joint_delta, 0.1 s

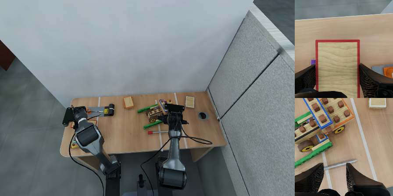R joints -12 62 -49 -1 60 3, 232 -200 168, 39 -7 -92, -22 -98 -2, 37. L joints 29 99 -61 22 43 -70, 282 398 67, 11 36 -93, 99 -7 9, 63. Camera -173 -37 1026, 56 -3 -83, -4 -100 0

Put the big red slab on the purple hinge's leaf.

R500500500500500500501 L520512477499495521459
